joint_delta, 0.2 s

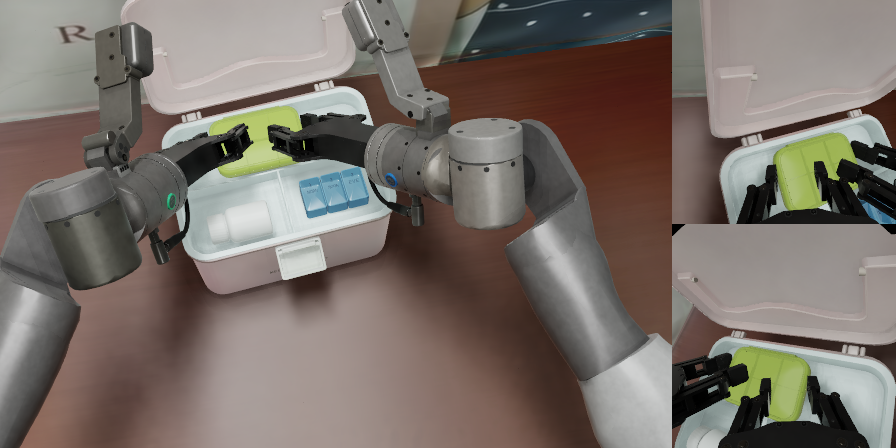R joints 18 11 -21 -88 42 52 -2, 546 -28 141, 61 54 -59, 37 -84 -39, 35. L joints -26 20 33 -92 -80 44 38, 546 46 145, 62 -39 -68, -15 -91 39, 36. Camera 116 8 897, 39 -7 -92, -18 -98 0

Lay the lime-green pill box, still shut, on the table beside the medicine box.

R509501501476535520478499 L492492488478474518523499
